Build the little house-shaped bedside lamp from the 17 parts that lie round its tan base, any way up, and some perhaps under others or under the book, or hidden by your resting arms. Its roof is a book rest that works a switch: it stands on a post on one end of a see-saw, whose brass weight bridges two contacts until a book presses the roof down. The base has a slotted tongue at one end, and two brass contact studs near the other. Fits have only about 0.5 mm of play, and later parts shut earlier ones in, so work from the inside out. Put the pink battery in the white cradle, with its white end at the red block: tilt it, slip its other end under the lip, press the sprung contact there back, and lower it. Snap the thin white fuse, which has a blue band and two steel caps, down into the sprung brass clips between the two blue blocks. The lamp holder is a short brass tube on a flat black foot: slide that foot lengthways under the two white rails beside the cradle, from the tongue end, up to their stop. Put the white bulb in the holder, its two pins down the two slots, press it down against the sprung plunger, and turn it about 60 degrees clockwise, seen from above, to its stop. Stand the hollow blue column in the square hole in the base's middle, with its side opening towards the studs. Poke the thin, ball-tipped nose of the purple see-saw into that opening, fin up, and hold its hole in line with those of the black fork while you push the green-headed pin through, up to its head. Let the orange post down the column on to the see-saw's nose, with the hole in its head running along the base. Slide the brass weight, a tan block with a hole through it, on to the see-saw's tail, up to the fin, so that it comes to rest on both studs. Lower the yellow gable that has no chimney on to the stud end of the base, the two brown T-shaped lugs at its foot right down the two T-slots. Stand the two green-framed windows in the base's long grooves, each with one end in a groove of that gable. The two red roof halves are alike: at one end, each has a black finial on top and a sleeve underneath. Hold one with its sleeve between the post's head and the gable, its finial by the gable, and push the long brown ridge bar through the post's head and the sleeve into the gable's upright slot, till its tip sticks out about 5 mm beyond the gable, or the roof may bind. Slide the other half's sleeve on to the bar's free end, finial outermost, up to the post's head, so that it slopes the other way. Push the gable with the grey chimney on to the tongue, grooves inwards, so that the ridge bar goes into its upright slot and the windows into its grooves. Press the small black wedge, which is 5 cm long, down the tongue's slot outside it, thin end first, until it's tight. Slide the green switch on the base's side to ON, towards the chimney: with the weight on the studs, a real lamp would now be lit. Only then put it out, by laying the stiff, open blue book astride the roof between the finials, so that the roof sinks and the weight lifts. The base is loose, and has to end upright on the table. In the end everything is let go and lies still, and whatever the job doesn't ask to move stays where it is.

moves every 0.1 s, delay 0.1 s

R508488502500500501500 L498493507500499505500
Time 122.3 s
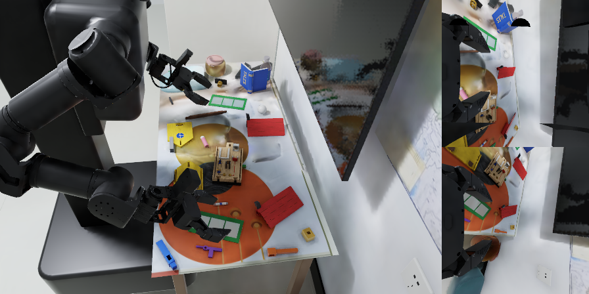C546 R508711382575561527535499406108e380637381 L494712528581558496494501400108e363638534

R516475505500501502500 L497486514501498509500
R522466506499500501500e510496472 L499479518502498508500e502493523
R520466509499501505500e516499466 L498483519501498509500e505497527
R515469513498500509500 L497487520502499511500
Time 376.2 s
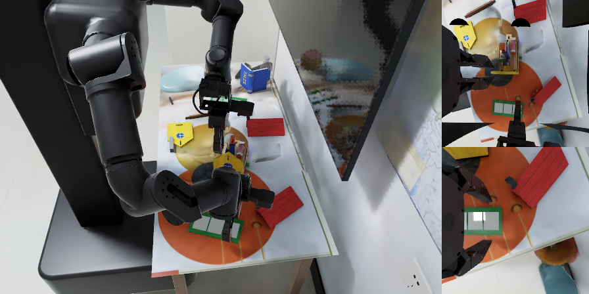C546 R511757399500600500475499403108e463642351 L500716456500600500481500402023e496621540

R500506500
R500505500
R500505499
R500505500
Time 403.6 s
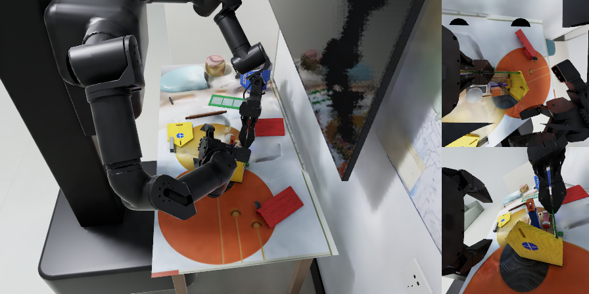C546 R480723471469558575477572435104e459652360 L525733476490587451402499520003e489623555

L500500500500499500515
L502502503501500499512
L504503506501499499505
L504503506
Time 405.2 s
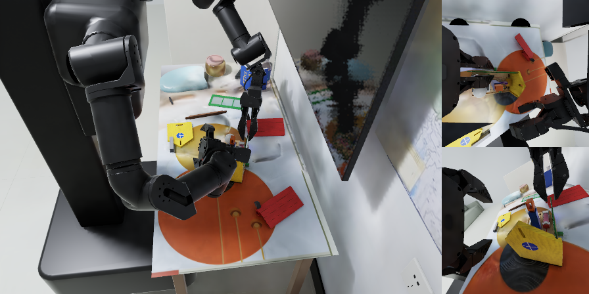C546 R480723471469558575477572435104e459652360 L526723480490586450402499519017e487617562

L498494535505488502540
L495501529504490502540
L494503527504490503540
L494506532505487503540
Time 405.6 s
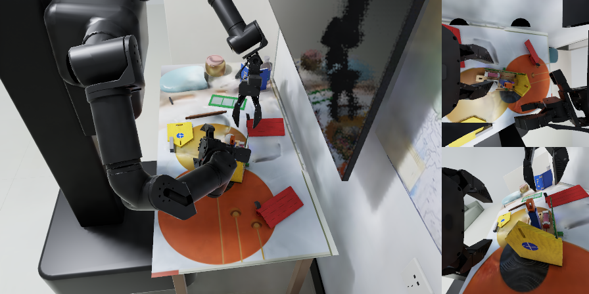C546 R480723471469558575477572435104e459652360 L525720492494588453400496505061e482612570

L495506527504490502540
L494506526504490503527
L494507531505486503514
L495506526504490502505
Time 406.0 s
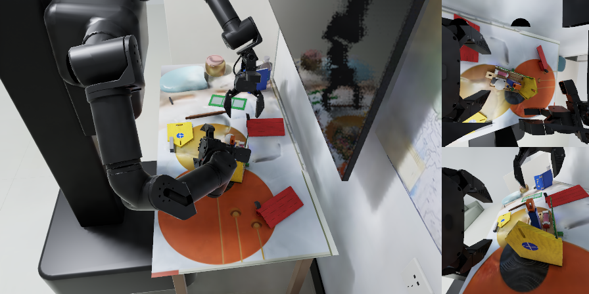C546 R480723471469558575477572435104e459652360 L523723503498590457401492487105e477611575

L494506524504490502500
L494507531505486503500
L495506526504490503500
L495506525504490502500
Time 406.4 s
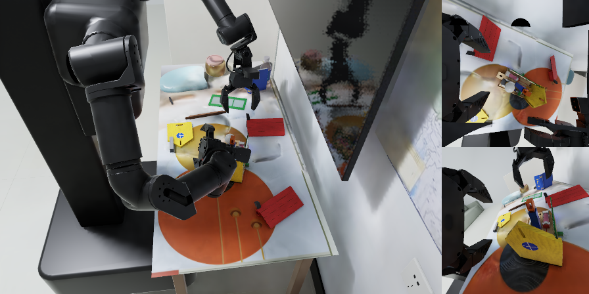C546 R480723471469558575477572435104e459652360 L520726515501593463405489469108e471610581

L494508531505487503500
L495507526504490503500
L495507524504490502500
L493510532505486503500
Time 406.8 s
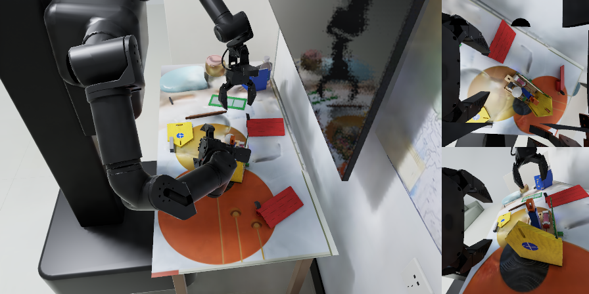C546 R480723471469558575477572435104e459652360 L519728523504595468411488456108e467610583

L493508526504490503500
L495508525504490502500
L494510531505486503500
L494509527504489503500
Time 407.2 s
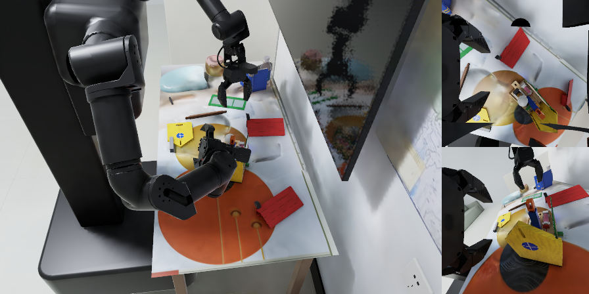C546 R480723471469558575477572435104e459652360 L516731534505596474421488440108e464610585

L495508526504490503500
L494509532506486503500
L494508527505489502500
L493509525504490503500
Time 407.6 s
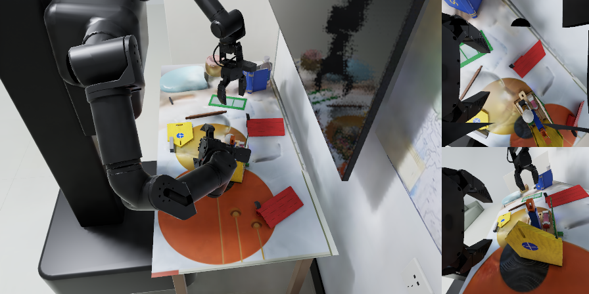C546 R480723471469558575477572435104e459652360 L514734545505598481433489426108e460611587

L493511531505486503500
L494509527504490502500
L493509526504490503500
L493511532505486504500
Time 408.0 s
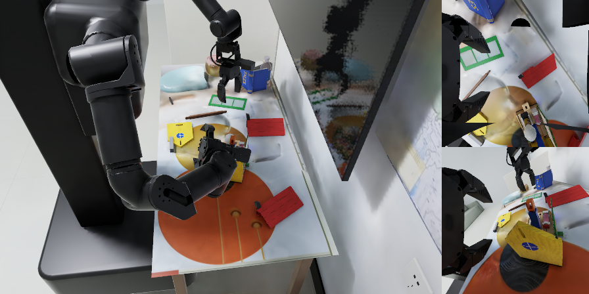C546 R480723471469558575477572435104e459652360 L512738555504599487447491416108e458612588

L493510527504490503500
L494510526504490502500
L493510526504488503500
L493510528505489503500
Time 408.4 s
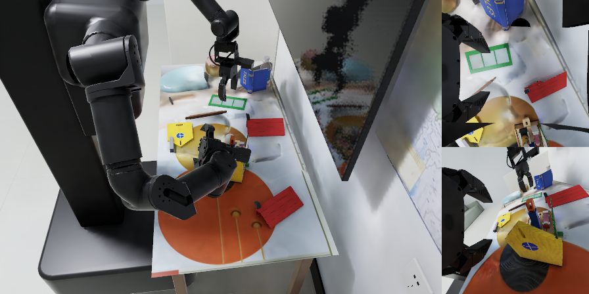C546 R480723471469558575477572435104e459652360 L509741564502600492460493409108e457613588

L495510522504492502500
L496509516503494502500
L497508513502495501500
L497507511502496501500
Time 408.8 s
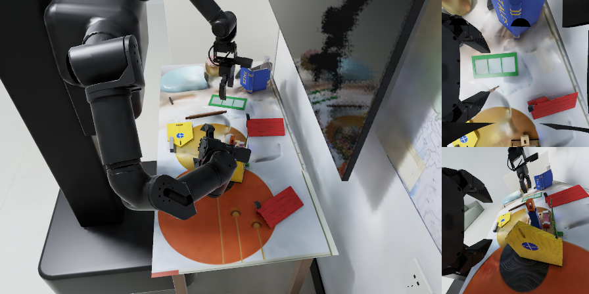C546 R480723471469558575477572435104e459652360 L508745571500600496471497404108e457614588

L497506509502497501500
L498505508501497501500
L498504508501497501500
L498505508501497501500
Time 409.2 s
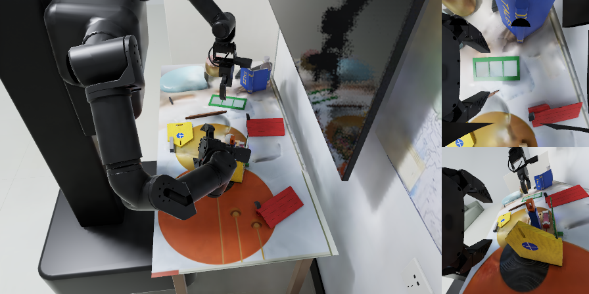C546 R480723471469558575477572435104e459652360 L507747574499600498476498403108e458615587

L498505507501498501500
L499503505
L499501502
hold
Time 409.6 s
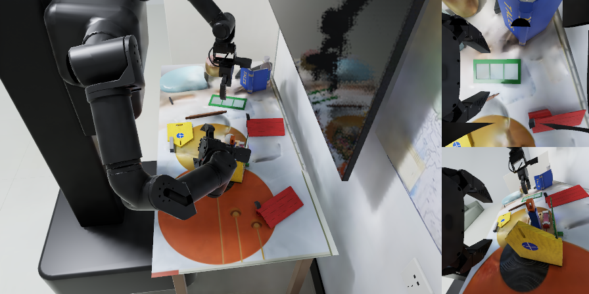C546 R480723471469558575477572435104e459652360 L507748576498600499478498402108e458616587

hold
L499510501501500500500
L499518501
L498516502
L497513503501500500500
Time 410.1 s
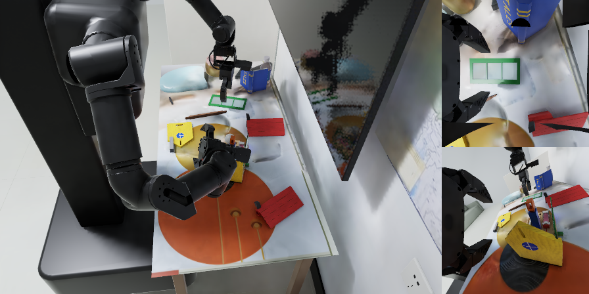C546 R480723471469558575477572435104e459652360 L507752576499600499478499402108e460618586

L499512503
L498511502
L498509503
L498509503
